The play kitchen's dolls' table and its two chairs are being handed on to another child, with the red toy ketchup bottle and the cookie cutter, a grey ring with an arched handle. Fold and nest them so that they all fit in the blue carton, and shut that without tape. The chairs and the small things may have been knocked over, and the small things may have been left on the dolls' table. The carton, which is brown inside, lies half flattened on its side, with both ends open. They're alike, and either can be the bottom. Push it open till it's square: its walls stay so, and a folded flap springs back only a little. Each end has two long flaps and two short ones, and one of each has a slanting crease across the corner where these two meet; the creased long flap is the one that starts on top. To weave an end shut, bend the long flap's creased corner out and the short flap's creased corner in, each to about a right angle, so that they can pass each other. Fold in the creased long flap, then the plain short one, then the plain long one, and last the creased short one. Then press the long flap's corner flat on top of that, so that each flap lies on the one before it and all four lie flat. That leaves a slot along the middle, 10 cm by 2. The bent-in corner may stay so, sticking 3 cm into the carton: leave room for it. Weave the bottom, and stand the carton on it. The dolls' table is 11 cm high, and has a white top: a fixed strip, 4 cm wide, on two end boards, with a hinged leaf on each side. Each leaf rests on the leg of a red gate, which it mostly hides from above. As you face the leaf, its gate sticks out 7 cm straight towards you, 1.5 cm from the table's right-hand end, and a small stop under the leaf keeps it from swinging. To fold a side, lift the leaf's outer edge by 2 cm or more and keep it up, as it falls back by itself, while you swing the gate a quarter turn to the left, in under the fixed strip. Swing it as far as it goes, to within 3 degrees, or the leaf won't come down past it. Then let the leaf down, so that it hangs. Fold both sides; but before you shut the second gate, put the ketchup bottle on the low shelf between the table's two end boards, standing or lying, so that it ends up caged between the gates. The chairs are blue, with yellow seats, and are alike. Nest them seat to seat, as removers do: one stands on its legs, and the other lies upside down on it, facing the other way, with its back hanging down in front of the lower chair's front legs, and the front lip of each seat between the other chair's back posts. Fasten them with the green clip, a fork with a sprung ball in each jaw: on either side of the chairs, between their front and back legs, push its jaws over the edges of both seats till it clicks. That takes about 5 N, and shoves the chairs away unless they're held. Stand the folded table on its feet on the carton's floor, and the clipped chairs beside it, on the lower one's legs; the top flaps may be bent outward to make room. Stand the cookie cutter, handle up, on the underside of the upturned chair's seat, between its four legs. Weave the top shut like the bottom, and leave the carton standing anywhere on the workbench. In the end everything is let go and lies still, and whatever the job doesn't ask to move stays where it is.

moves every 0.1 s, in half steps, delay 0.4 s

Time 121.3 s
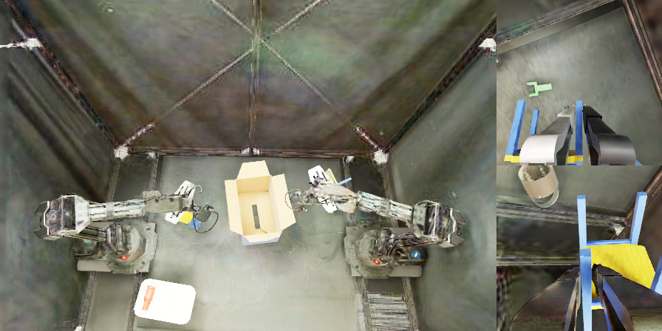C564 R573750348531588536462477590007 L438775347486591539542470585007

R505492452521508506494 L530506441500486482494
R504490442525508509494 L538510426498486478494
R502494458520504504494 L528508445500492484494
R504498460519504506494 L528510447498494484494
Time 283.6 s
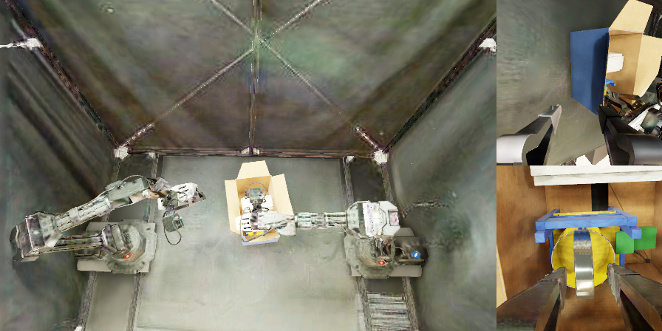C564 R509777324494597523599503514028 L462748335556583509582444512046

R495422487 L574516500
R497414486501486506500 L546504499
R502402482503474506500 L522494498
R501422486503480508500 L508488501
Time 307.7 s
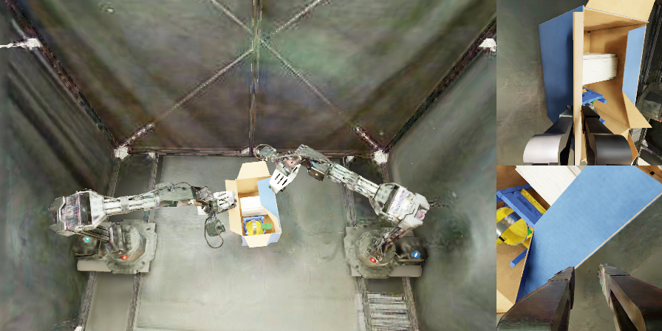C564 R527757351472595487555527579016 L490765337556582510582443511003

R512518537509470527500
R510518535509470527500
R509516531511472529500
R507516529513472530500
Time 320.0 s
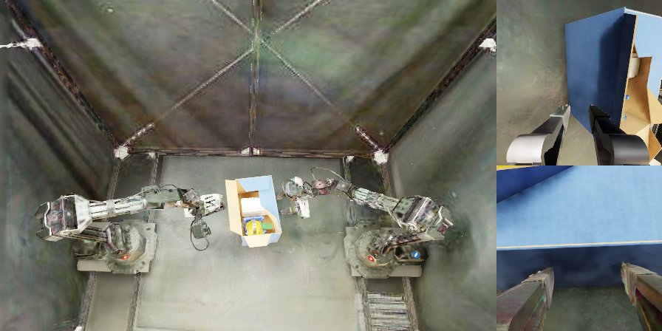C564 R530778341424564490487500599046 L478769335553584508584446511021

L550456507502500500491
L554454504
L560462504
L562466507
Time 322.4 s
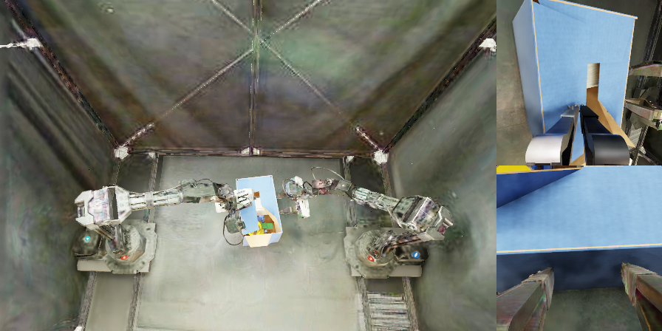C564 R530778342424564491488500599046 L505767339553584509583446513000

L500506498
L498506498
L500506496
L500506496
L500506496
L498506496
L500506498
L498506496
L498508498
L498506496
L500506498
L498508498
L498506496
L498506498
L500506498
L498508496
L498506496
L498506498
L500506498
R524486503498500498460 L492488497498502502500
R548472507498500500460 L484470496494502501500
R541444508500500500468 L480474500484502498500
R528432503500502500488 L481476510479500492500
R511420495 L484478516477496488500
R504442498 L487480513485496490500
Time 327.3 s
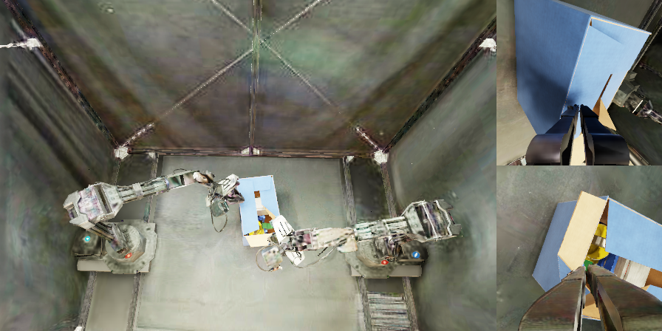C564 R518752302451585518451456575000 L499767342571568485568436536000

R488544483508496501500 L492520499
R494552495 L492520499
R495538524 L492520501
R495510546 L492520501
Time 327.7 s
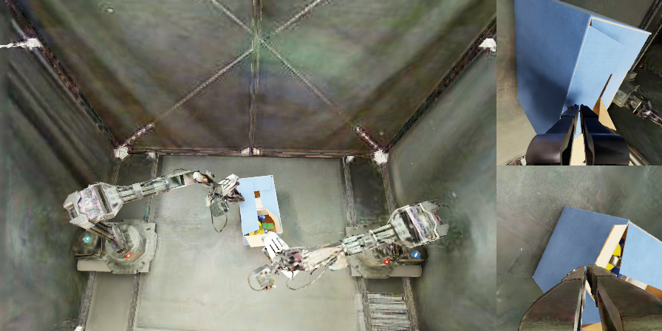C564 R515757295455586525444451567000 L499767342571568485568436536000

R493488562 L492520499
R495476568 L492518501
R495472570 L492520501
R493472570 L492520499
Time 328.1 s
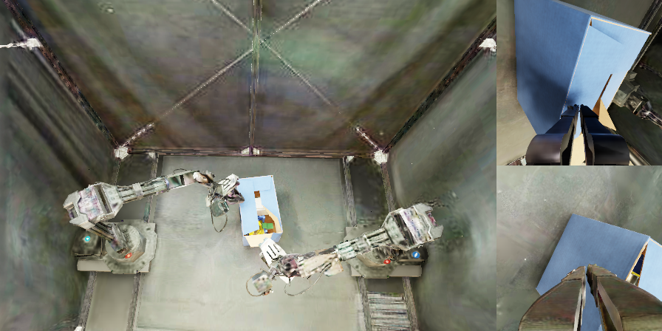C564 R513764294455585526443450565000 L499767342571568485568436536000

R489480569499502506500 L492518499
R487490565499502508500 L492520499
R490490541499502508500 L492518501
R488498539 L492520499
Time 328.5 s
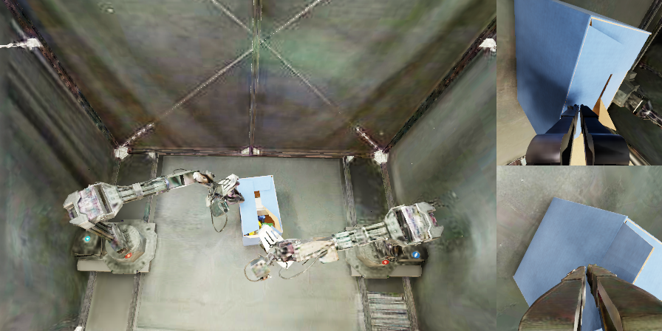C564 R513763305457586527441450564000 L499767342571568485568436536000

R488504539 L492520499
R490506537 L492520499
R493510531 L492520499
R495514526 L492520499
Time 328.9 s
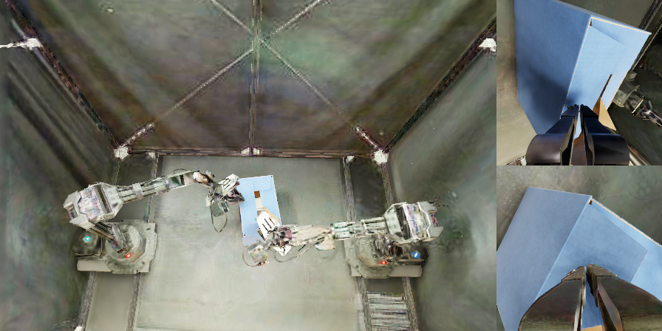C564 R511762314455585526443450565000 L499767342571568485568436536000

R496516522 L492520499
R500516520 L492520499
R502516516 L492520499
R504518515 L492522499
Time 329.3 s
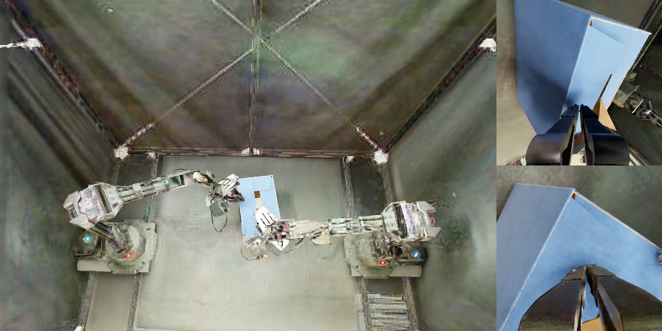C564 R509764319454585526443449565000 L499767342571568485568436536000

R504520515 L492520501
R504522517 L492520499
R507520513 L492520499
R505514513 L492518499
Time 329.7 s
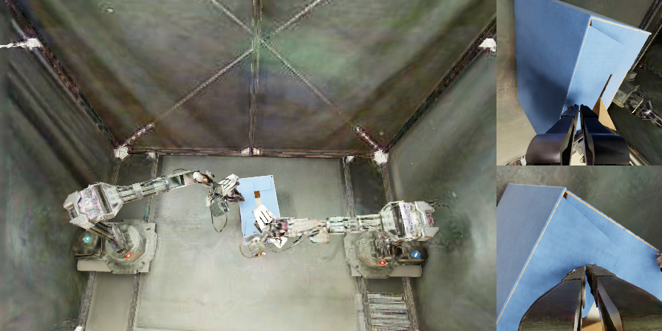C564 R508765320453584526444449565000 L499767342571568485568436536000

R505510511 L492520499
R507508511 L492518499
R505506509 L492518499
R507508509 L492520499
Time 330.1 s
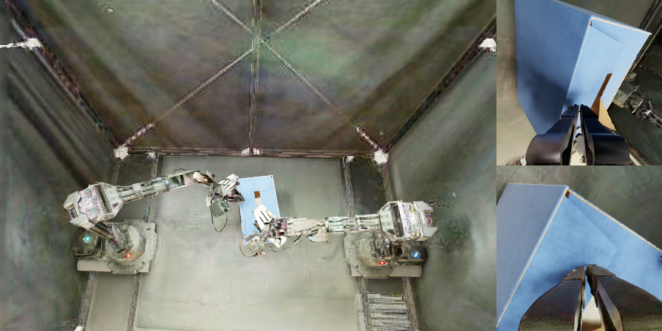C564 R508767321453584526444449565000 L499767342571568485568437536000

R505506507 L492520499
R504502502 L492518501
L492520499
L492518499
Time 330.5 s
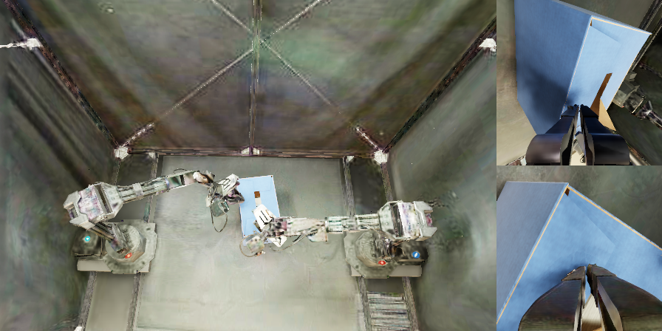C564 R508768322454585527444449565000 L499767342571568485568437536000

R504502502 L492518499
R504502502 L492518499
L492518499
L492518499
L492518499
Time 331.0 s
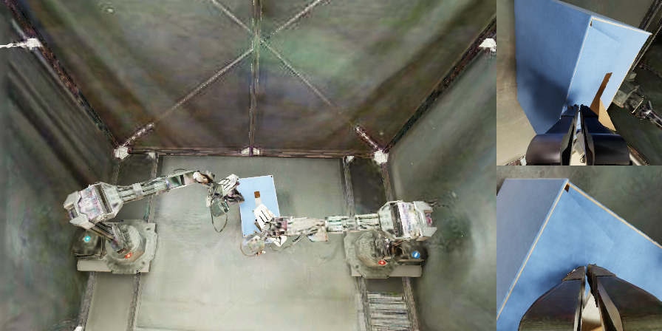C564 R509768322454584527443448564000 L499767342571568485568437536000

R504474498 L492520499
R510450497 L492518499
R505412494 L492518499
R493376493499496506500 L492518501
R518394500499496508500 L492518499
R548428507501498508500 L492518499
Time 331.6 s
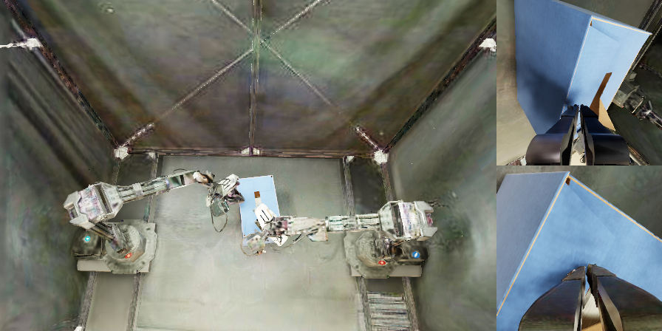C564 R510768323456585527443450565000 L499767342571568485568437536000

R553454510501498506500 L492520501
R561476511 L492518499
R567486513 L492520499
R567490513 L492518499
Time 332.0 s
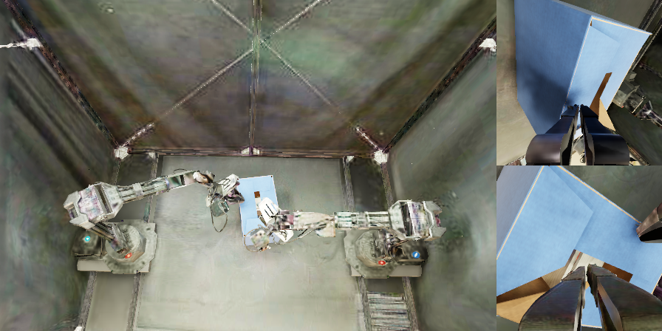C564 R514755324457586527443451566000 L499767342572568485568437536000

R543520509 L492520499
R524550501 L492518499
R508554497 L492518501
R498550496 L492520499
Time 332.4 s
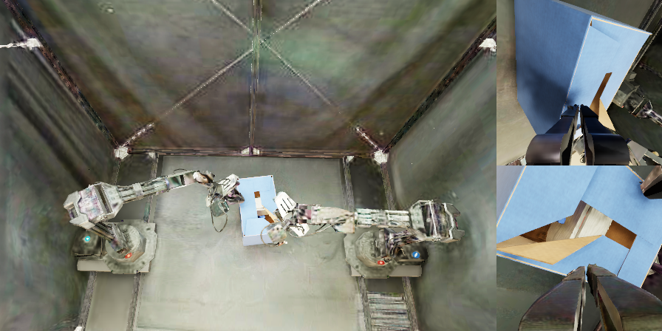C564 R527752327456586527443450566000 L499767342572568485568437536000

R494548497 L492518499
R471530487 L492518499
R448506478 L492518499
R434500473 L492520499
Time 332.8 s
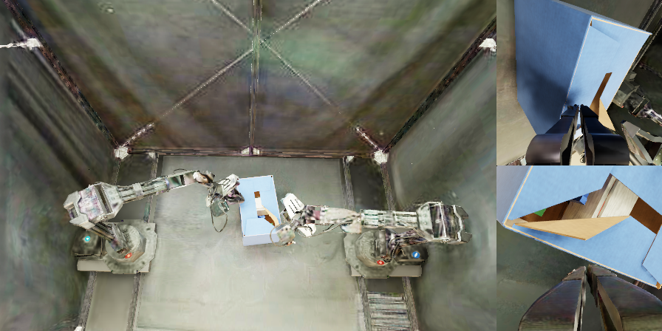C564 R532760328456586527443450566000 L499767342572568485568437536000

R429500470502494504500 L492518499
R441510472502494504500 L492520499
R451510469501494506500 L492520499
R465512472501494506500 L492518499
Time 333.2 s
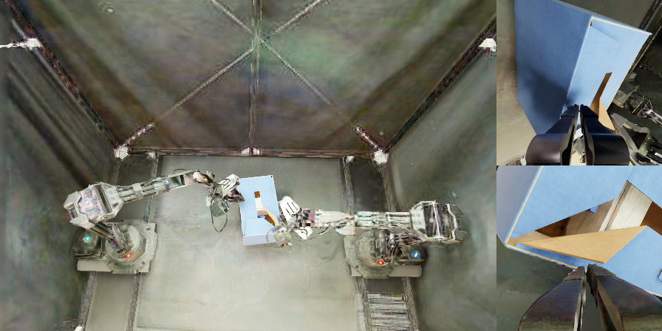C564 R529766327457586527444451567000 L499767342572568485568437536000

R476516477502494504500 L492518499
R482512480500494502500 L492518499
R490510483500494500500 L492520499
R492508483 L492520499
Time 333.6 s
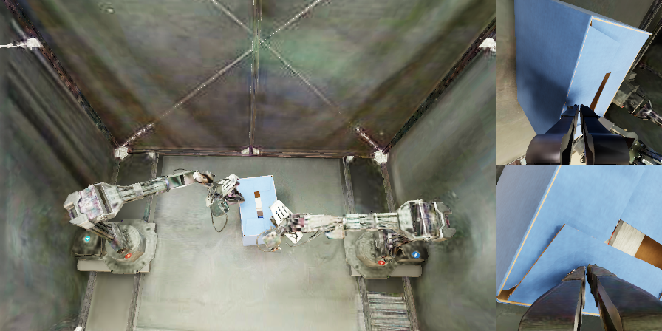C564 R522768325456585528445450566000 L499767342572568485568437536000

R492506481 L492518499
R496494481 L492518499
R496480479 L492520499
R496470477 L492518499
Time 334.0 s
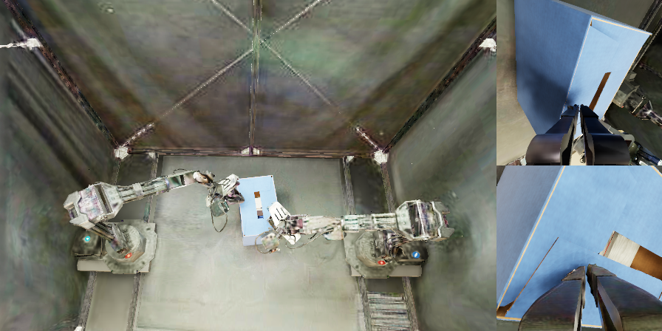C564 R520768325454584528446448566000 L499767342572568485568437536000

R496460479 L490520499
R493462487 L492518499
R489466491501496506500 L492518499
R487472493501496506500 L492518499
R487474493501496506500 L492520499
R487476493501496506500 L492518499
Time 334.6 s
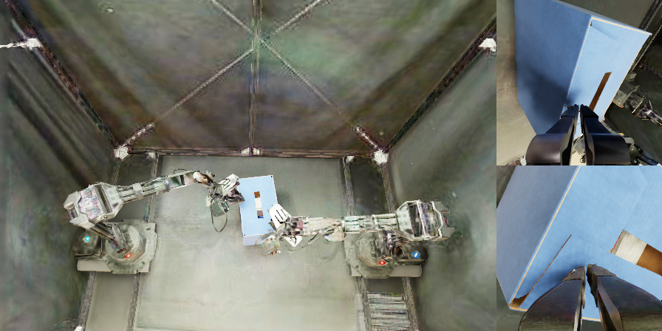C564 R522768322457586528443451566000 L499767342572568485568437536000

R487474493501496506500 L492518499
R488480495501496506500 L492518501
R494488497 L492518499
R496494500 L492518499
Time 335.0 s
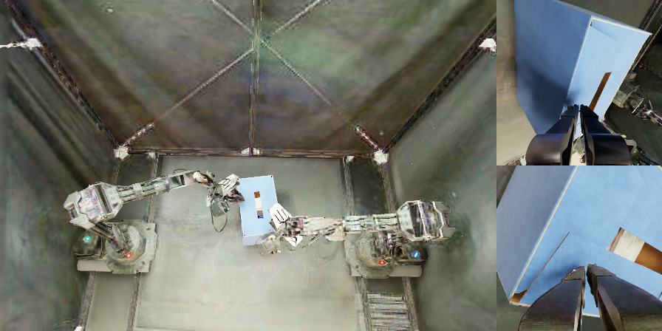C564 R522766322457586528443451566000 L499767342572568485568437536000

R498496500 L492520499
L492518499
L492518499
L492518499
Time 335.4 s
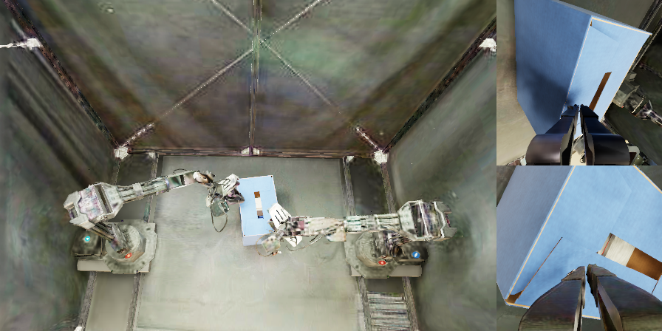C564 R521764321455585527443449565000 L499767342572568485568437536000

L492518499
L492518499
L492520499
L492518499
L492518501
L492518501
R512472497498500500540 L480490496499502506540
R524444497500500500540 L469462491499502506540
R555432492500500500540 L440446482502502504540
R580438486500500498521 L418440473502502502522
R576456486498500498508 L424446478502500498509
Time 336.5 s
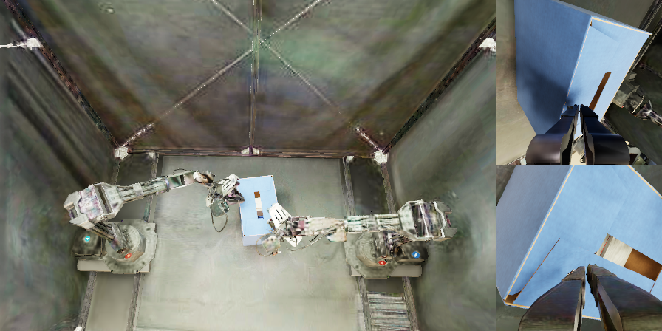C564 R521763321454585527443449564005 L498766342571568485568437536005

R562482488 L443460486
R545498493 L461474490
R537506496501502494500 L471480493
R529508495501500494500 L476484495
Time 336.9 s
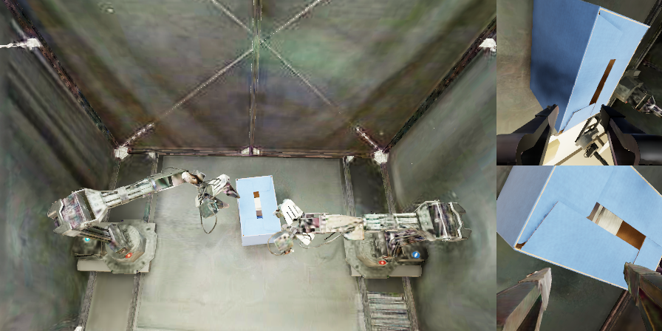C564 R529750320452583527445447564051 L488759339569571484571439536050

R523508496501500494500 L480484496
R522510498499502494500 L482486496
R520512498499502494500 L484488496
R521512496501500494500 L484488496
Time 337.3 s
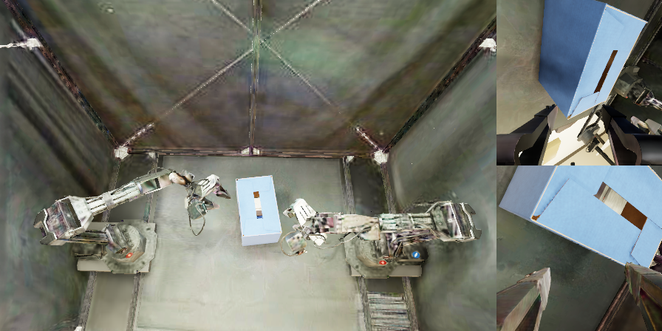C564 R536746319452583527445447565051 L481755337569571485570439535051

R518512498501500492500 L484490498
R514516497501500492500 L490492501
R508518501501502494500 L494494501
R506518499499500494500 L496496502
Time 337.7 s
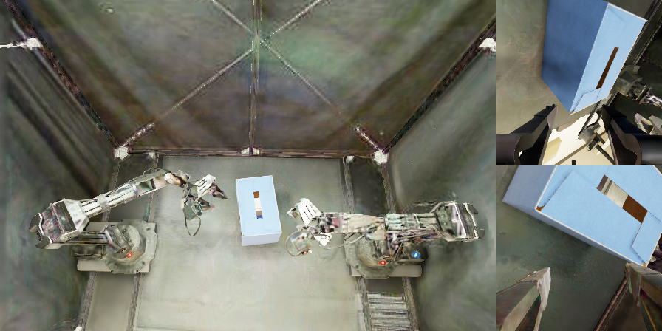C564 R539744318452583527445447565051 L479754335569571485570438535051

R504520500499502494500 L498496502
R504518500501502494500 L498496502
R504520502501500494500 L498496500
R504518500
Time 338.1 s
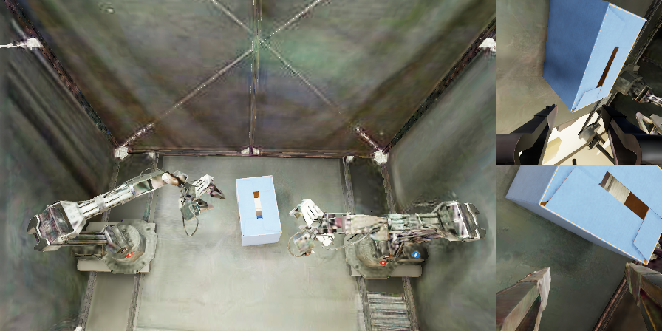C564 R541743318452583527445447564051 L477753335569571485570438535051

R502512500
R500506500
hold
hold
hold
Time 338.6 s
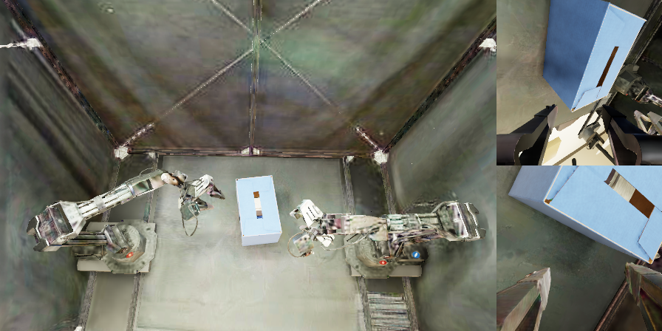C564 R541745318453584527444448565051 L477753335569570485570438536051

hold
hold
hold
hold
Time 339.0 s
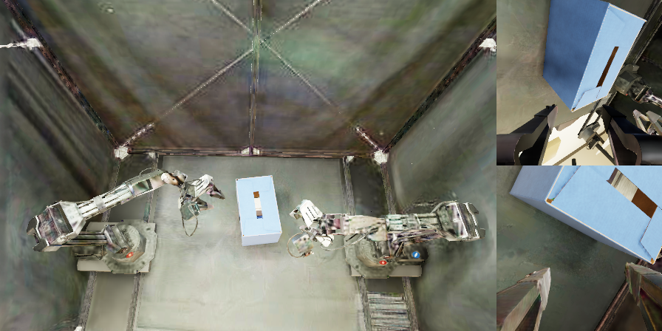C564 R541746318454585527443449565051 L477753335569570485570438536051

hold
hold
hold
hold
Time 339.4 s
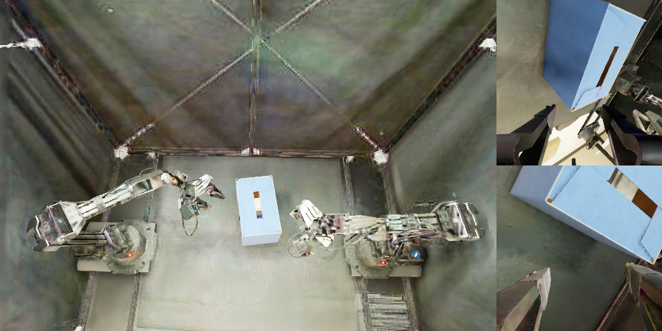C564 R541746318454585527443449564051 L477752335569570485570438536051

hold
hold
hold
hold
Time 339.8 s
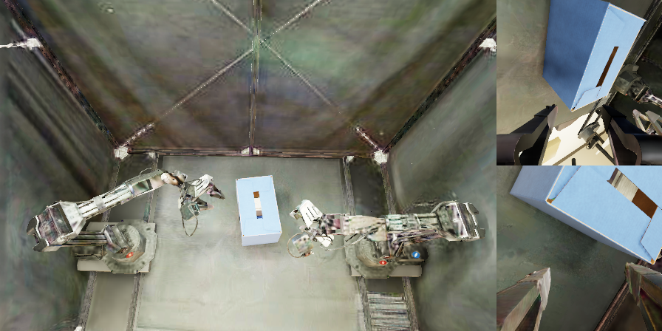C564 R541746318454585527443449564051 L477752335569570485570438536051

hold
